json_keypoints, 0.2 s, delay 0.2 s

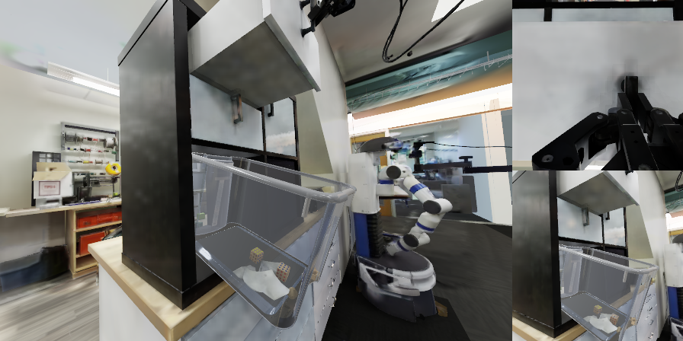R 522 24 623, 88 -3 -48, 4 100 1, 13. Camera 442 428 243, 57 -82 4, -82 -57 -6
{"arm": {"points": [416.5, 27.9, 680.7, 521.0, 7.3, 623.1, 522.5, 40.7, 623.5]}}

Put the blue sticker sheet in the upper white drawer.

{"arm": {"points": [382.9, 30.3, 676.5, 488.0, -4.8, 620.0, 489.5, 60.6, 620.1]}}
